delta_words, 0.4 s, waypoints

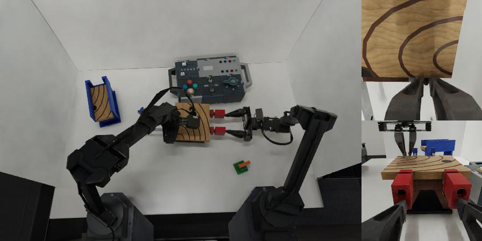R 198 922 379, -100 1 4, 4 -1 100, 66. L -47 900 331, 0 100 0, -5 0 -100, 6. Camera 1017, -1 92 39, 100 1 0

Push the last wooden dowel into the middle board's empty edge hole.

R right 0 open 1 L right 2 tipaway 0 open 12
